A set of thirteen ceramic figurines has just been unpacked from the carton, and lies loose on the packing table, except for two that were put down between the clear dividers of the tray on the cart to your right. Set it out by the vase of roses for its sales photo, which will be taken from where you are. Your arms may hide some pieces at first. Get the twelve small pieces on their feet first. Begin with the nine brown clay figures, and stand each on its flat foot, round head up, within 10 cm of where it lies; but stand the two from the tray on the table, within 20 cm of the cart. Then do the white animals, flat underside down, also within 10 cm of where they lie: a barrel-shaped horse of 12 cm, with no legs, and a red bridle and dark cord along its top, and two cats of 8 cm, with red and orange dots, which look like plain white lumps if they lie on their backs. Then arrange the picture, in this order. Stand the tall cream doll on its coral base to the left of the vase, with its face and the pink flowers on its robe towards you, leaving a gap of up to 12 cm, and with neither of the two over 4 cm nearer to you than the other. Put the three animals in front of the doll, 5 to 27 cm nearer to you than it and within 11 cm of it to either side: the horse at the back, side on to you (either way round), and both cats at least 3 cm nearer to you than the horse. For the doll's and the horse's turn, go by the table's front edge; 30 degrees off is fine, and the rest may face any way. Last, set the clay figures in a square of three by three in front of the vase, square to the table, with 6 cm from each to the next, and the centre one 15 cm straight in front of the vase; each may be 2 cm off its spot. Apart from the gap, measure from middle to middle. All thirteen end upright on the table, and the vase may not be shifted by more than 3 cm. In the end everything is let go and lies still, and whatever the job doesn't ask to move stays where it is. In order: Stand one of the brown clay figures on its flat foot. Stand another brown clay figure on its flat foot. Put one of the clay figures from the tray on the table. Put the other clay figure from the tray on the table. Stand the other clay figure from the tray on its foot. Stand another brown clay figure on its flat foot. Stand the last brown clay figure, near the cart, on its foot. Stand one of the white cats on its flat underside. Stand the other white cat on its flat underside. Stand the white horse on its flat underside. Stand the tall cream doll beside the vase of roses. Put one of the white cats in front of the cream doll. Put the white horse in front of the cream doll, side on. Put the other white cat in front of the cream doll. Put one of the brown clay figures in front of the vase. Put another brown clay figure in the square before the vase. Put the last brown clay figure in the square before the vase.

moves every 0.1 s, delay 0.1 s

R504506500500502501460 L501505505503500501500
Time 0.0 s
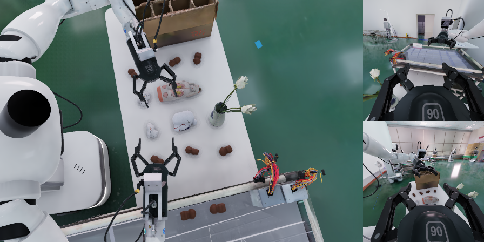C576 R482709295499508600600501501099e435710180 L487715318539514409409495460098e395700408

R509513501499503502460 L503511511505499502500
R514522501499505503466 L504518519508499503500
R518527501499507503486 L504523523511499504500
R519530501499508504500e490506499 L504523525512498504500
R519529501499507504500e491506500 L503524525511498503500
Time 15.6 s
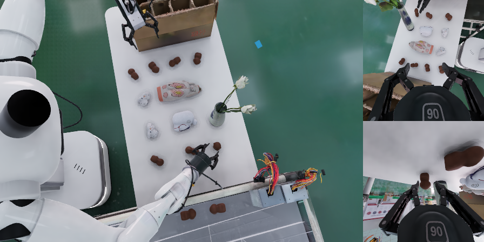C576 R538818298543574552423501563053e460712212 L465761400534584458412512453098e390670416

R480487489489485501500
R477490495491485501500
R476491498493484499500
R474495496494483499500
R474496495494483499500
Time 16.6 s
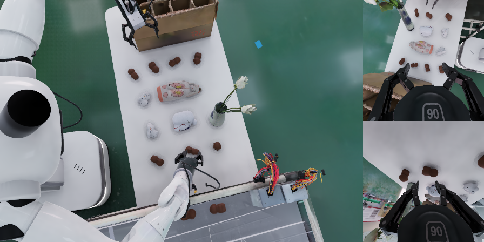C576 R512812294515585550401516502053e465699204 L465761400534584458412512453098e390670416

R475499495496483499500
R474500494497483499500
R474500494497482500500
R474501493497483500500
R475500495498483499500e500503502
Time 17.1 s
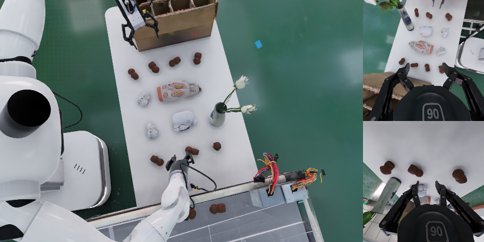C576 R499812290501588547407518469053e466697205 L465761400534584458412512453098e390670416

R473501495498482500500
R473503493498482500500
R474502493498482500500
R475501494498482500500
R475503494498482500500
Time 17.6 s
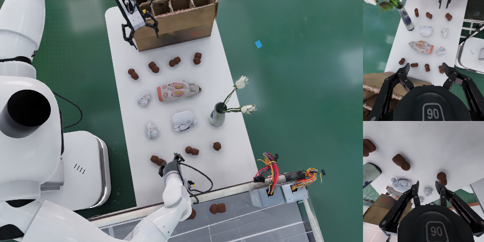C576 R486813287487590542423518438053e467698207 L465761400534584458412512453098e390670416

R476504494499482500500
R485503496499490500500
R487503498499492500500
R486504497499489500500
R487504497499490500500
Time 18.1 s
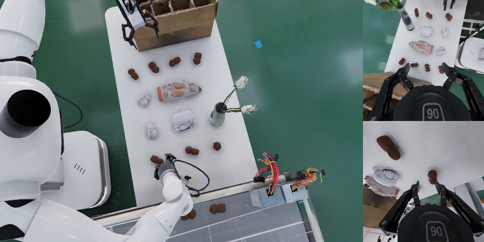C576 R477815285479591536440517422053e468698210 L465761400534584458412512453098e390670416

R490503498500493500500
R492503499500494500500
R491504498499495501500
R491504499499494501500
R491504499500494500500
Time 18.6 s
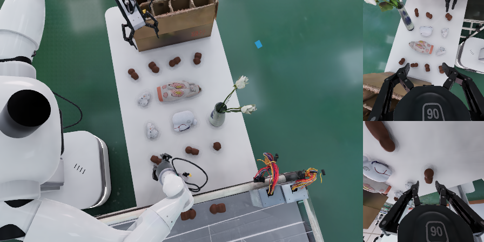C576 R474816284475591533450517415053e469699213 L465761400534584458412512453098e390670416

R491503500500495500500
R494503499500497500500
R497501499
R498501499
hold
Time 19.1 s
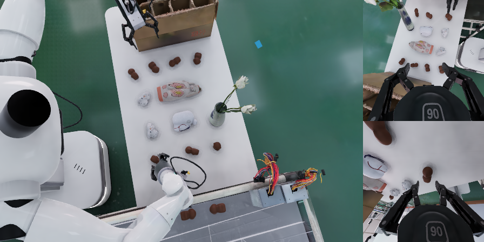C576 R472817284473591532454518413053e469700214 L465761400534584458412512453098e390670416

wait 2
R498507501499501500500
R497514503500503500500
R495516505
R495515504
R497513505
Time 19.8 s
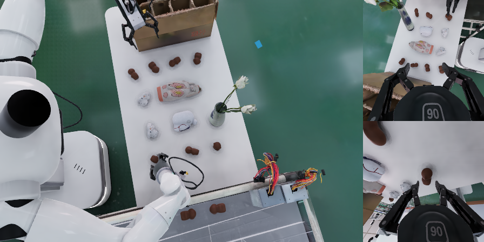C576 R470823285474591533451517414053e467703215 L465761400534584458412512453098e390670416

R497510505
R498508504
R498507503
R498507502
R498507502
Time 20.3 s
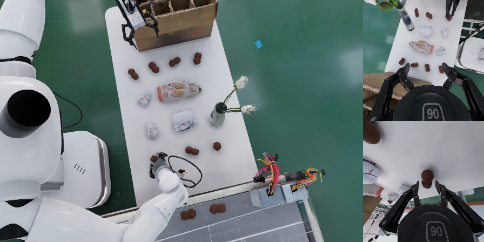C576 R469827287474591533451517414053e467705217 L465761400534584458412512453098e390670416

R498507503
R499504502
hold
hold
hold
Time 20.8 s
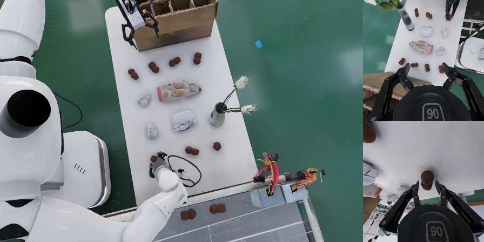C576 R469829288474591533451517414053e466706218 L465761400534584458412512453098e390670416

hold
R500500501500500500460
R500500500500500500460
R500500500500500500460
R500500500500500500466
R500500500500500500466
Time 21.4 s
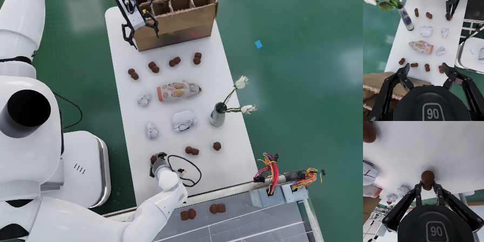C576 R469829288474591533452517414036e466706218 L465761400534584458412512453098e390670416

R500500500499500500465
R500497500
R500493500
R500486500
R501483499
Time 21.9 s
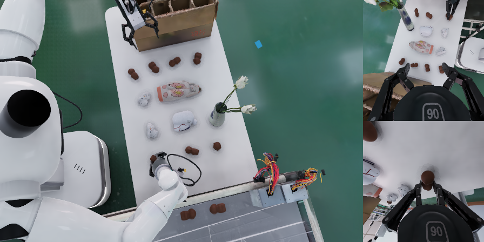C576 R468826288474591532451517414036e467705218 L465761400534584458412512453098e390670416

R501489499
R501496499
hold
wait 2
R501498501504498499490
R503497502508496497490
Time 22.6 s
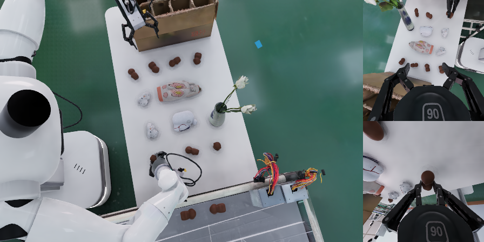C576 R469823288474591534454519413036e466704214 L465761400534584458412512453098e390670416

R508497506511496494490
R512497509514496491490
R516499513515496489490
R517501513513497489490
R518500517513498488490
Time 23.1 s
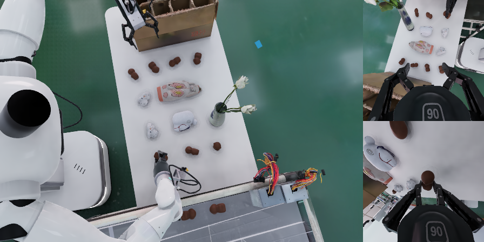C576 R476822293485584552468546417036e459709204 L465761400534584458412512453098e390670416

R519500519513499487490
R518501519511500486490
R518500520510500485490
R518499521509500483490
R518499520508502483490
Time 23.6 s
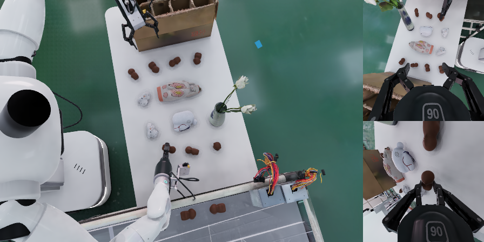C576 R486822304506573568487568428036e448717198 L465761400534584458412512453098e390670416

R515499518506502483490
R515499516504504483490
R513499513501503482490
R511499510500502481490
R510497507498500479490e456529507
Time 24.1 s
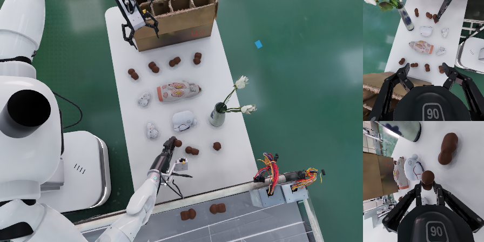C576 R494821311531564571507572431036e434726198 L465761400534584458412512453098e390670416

R507498504497500481490e443534513
R502504499494500481490
R500505498493499482490
R502499498492499483490
R503498494492500483490
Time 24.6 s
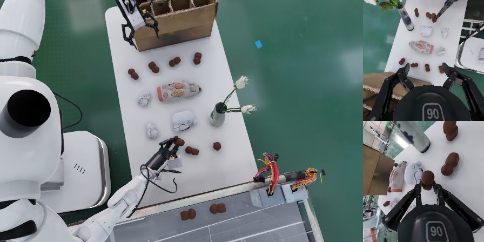C576 R498821309551557565531558425036e412737203 L465761400534584458412512453098e390670416

R498500490491499485490
R497501484490499486490
R496499478489499486490
R492500474489499486490
R485500473489499487490
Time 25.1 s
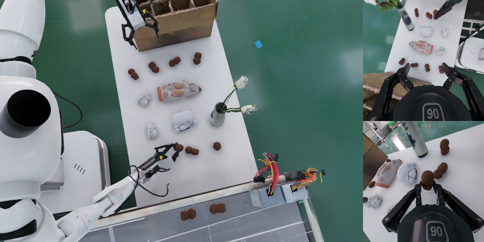C576 R497821299565552555546532417036e393740209 L465761400534584458412512453098e390670416

R481501474490500489490
R486500486495501494490
R486500491494500495490
R484499491492498493490
R481500492493498494490
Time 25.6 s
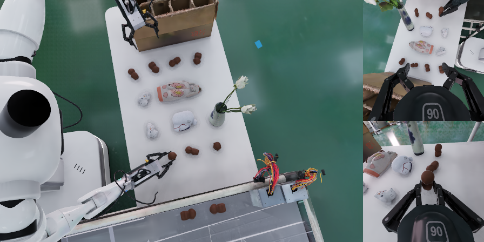C576 R489822291571550549550512414036e379738212 L465761400534584458412512453098e390670416

R490500495496500496490
R495505498497500498490
R497508500497500498490
R497509499497500497490
R498506500497500497490
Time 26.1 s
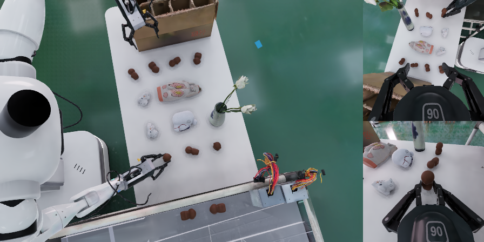C576 R485825289573550546552503414036e374737215 L465761400534584458412512453098e390670416

R498505500497500498490
R500504500
R499507500
R501506500
R501502502
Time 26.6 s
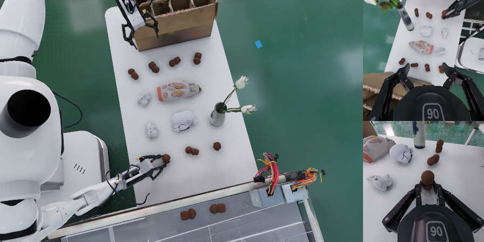C576 R484828289574550545552499414036e374738218 L465761400534584458412512453098e390670416

hold
hold
hold
R500500501501500500540
R500500500501500500540
R500500499500500500540
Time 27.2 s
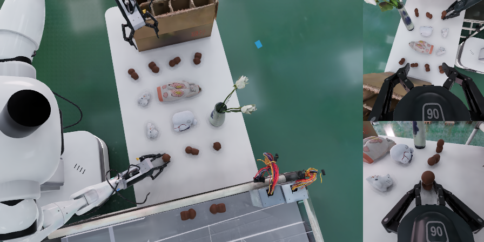C576 R485828289574549545552500415059e374738218 L465761400534584458412512453098e390670416

R500501499500500500525
R500500499500500500511
R500500500500500500505
hold
hold
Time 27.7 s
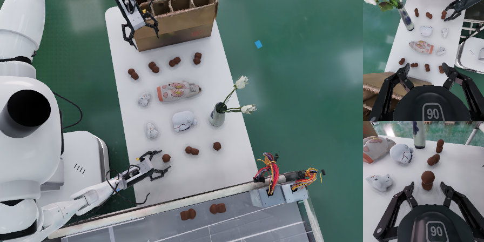C576 R485828289574549545552500415084e373737217 L465761400534584458412512453098e390670416

hold
R494496496
R488492493
R481489486501501501500
R477486483502501502500
R494476481507506501500
R513468481512510500500
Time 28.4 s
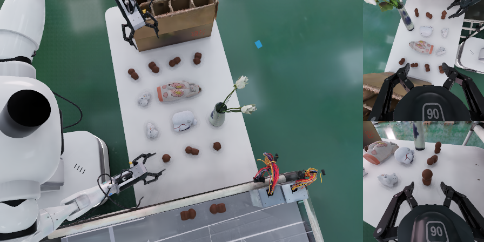C576 R478821283575548545549505413084e368734213 L465761400534584458412512453098e390670416

R528466488512510497500
R532471494509507496500
R533476500507505496500
R532478503506504496500
R530480506506502496500
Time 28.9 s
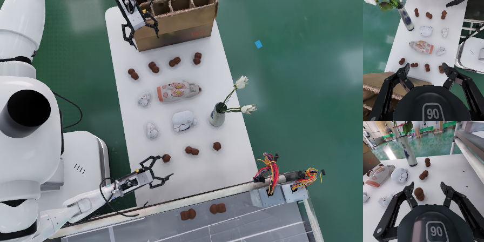C576 R493807281583537542538518409084e370734212 L465761400534584458412512453098e390670416

R530480508505501496500
R529482509504500497500
R528482512504499497500
R527480514503498497500
R526481514503498497500
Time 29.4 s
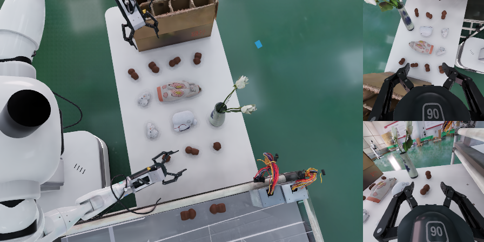C576 R507797286584529545540522411084e379738213 L465761400534584458412512453098e390670416

R525480515503498497500
R525480515503498497500
R529473519503497495500
R534465524503496494500
R535460523503495493500
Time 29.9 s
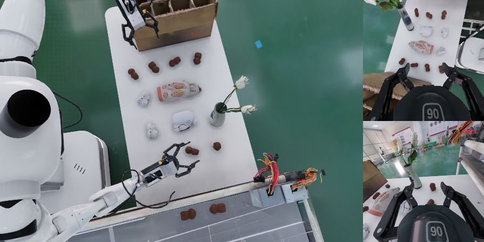C576 R521785295584520551546524415084e392741212 L465761400534584458412512453098e390670416

R533456521503495492500
R527455511499492489500
R521455504496489488500
R512460487493489487500
R504463476492489485500
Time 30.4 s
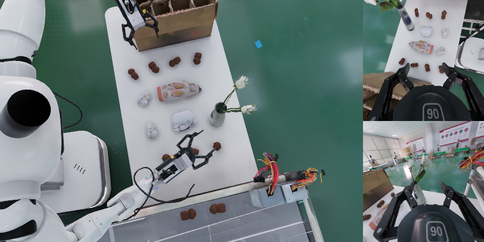C576 R532761301577506563562514423084e410736202 L465761400534584458412512453098e390670416

R495474470492489487500
R492479468492489489500
R489483468490489491500
R488485468489489492500
R489488468487489494500
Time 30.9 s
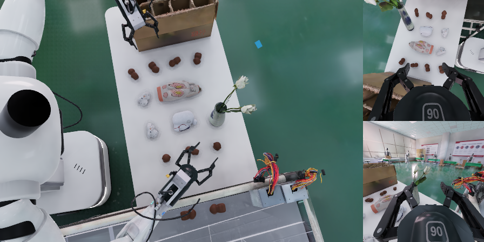C576 R527751287563503577577493437084e422718182 L465761400534584458412512453098e390670416

R489490467485489495500
R492492467484489496500
R494495467483490498500
R499498469481491499500
R502501470481491499500
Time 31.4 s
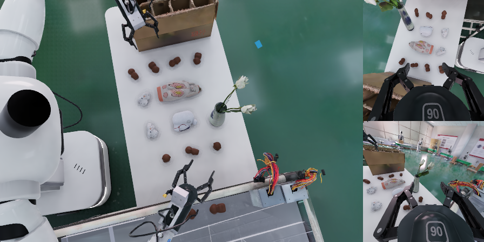C576 R522748273548524584587477457084e430697171 L465761400534584458412512453098e390670416

R508505470481492500500
R512510470481494501500
R515510471482496502500
R515512471483497504500
R515512472484498504500
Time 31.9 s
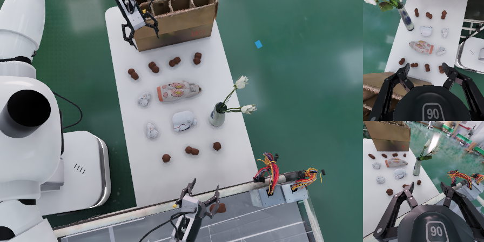C576 R527754257538552576592472474084e438683170 L465761400534584458412512453098e390670416

R513512472484500505500
R511512471485501505500
R510511470485500505500
R508515470485501506500
R508516473485501506500
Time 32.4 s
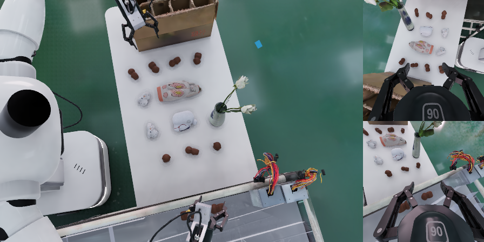C576 R532762242532574559595476479084e448675175 L465761400534584458412512453098e390670416

R507521475484501505500
R506522479485501505500
R504514489491500503500e513500512
R504513494493500502500e510504509
R502519493493501502500
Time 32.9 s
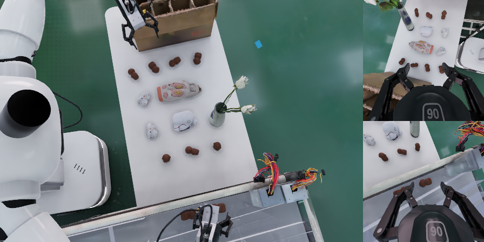C576 R535771232527587541596479481084e456672182 L465761400534584458412512453098e390670416

R502519494493501502500
R502514496495500501500
R502511498496500501500
R501510498497500501500
R501509499497500501500
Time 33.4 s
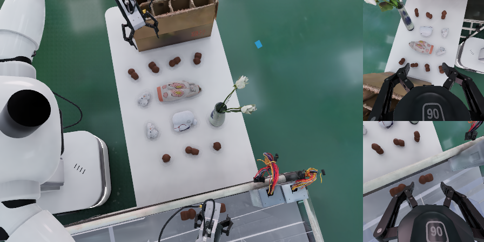C576 R536777231526591534596479482084e459673185 L465761400534584458412512453098e390670416

R501509498
R501509499497500500500
R501509498
R501506500498500500500
R501504499
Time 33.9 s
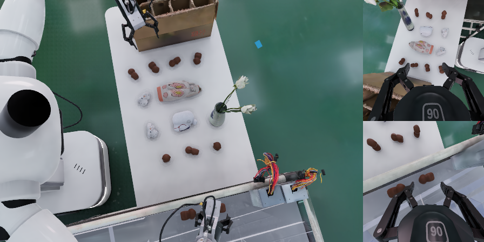C576 R536781230525592530596479482084e460674187 L465761400534584458412512453098e390670416

hold
hold
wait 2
R501507502500501500500
R502513505500502500500
R502516506
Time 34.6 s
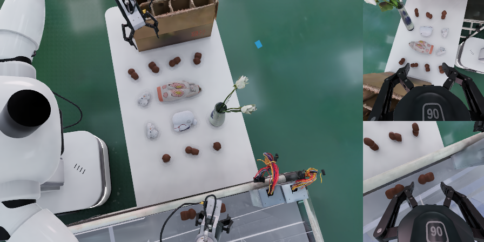C576 R537784231526592529596479480084e461675188 L465761400534584458412512453098e390670416

R503515505
R504512503
R503509504
R503507505
R503506504
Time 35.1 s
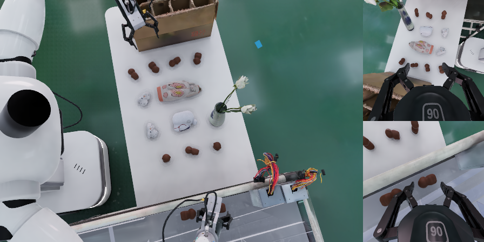C576 R538790232526592529596479480084e463678190 L465761400534584458412512453098e390670416

R503506503
R503506503
R502506503
R502503502
hold
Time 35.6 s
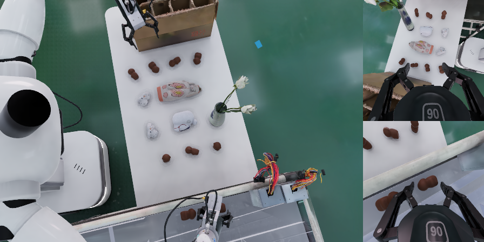C576 R539793234526592529596479480084e463680192 L465761400534584458412512453098e390670416

hold
hold
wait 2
R500500500500500500460
R500500500500500500460
R500500500500500500460
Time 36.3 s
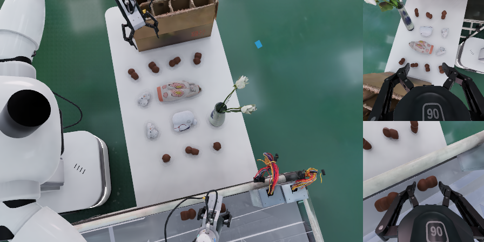C576 R539793234526592529596479480065e464680192 L465761400534584458412512453098e390670416

R500500500500500500460
R500500500500500500460
R500500500500500500460
R500494500
R500489500
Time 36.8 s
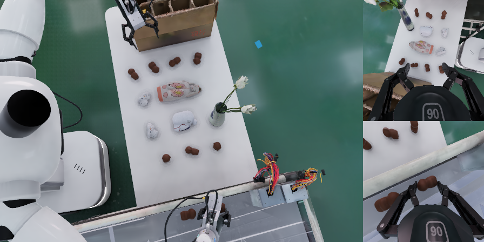C576 R539792234526592529596479480065e464679192 L465761400534584458412512453098e390670416

R501482500
R500478498
R501485498
R500495498
R499500498
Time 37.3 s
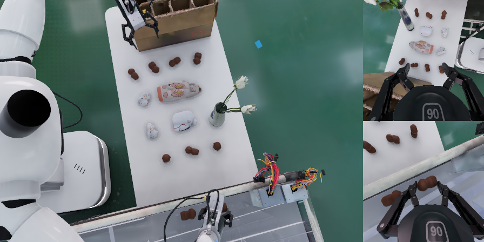C576 R539785234526592529596479480065e463676191 L465761400534584458412512453098e390670416

R499500498
hold
hold
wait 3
R502487499498500500490
R504475498497499499490
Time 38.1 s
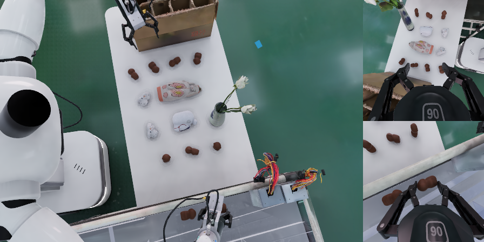C576 R539784233526593528596480480065e464674191 L465761400534584458412512453098e390670416

R507460511498500498490
R504454521499502499490
R503464530499501499490
R501480531499501500490
R497493533500501500490
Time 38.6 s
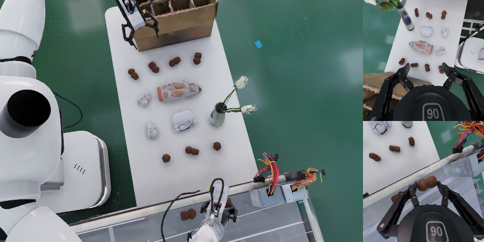C576 R541767243528593525595478477065e466665194 L465761400534584458412512453098e390670416

R498497535
R498504535500500500490
R499508535500501501490
R498516532499502501490
R497522529499502501490
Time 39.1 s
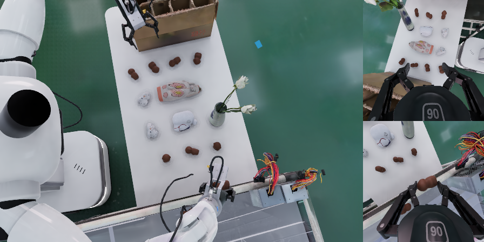C576 R540769259528593524594479472065e470665202 L465761400534584458412512453098e390670416

R497527525499502501490e509516517
R498529521499502501490
R498531519499502500490
R499532517500503500490
R498534514500503500490
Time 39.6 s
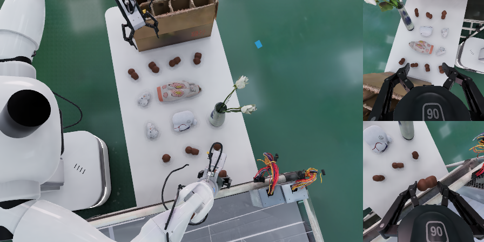C576 R539784269529593521592479467065e474672210 L465761400534584458412512453098e390670416

R499534512499503500490
R500534509499503500490
R500534510500503500490
R499535507500504500490
R499535506500504500490
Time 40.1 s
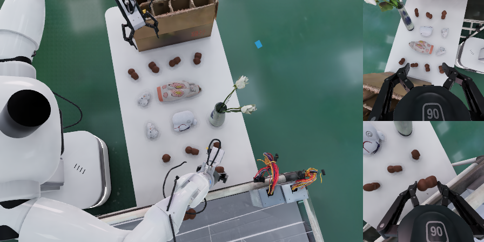C576 R540801273530593519589479460065e475682216 L465761400534584458412512453098e390670416

R500535504500504499490
R500535503501505499490
R499535502502505499490e493529507
R500531501502505499490e493527506
R499523500501504500490
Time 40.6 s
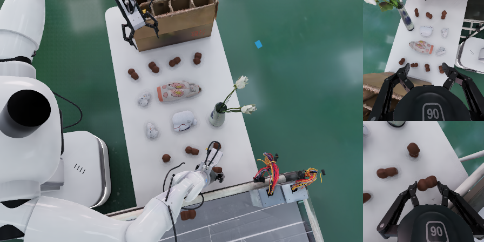C576 R540818273533593518585479452065e473693220 L465761400534584458412512453098e390670416

R500517501501503500490
R501515503
R500514502501502500490
R499512502
R499509502
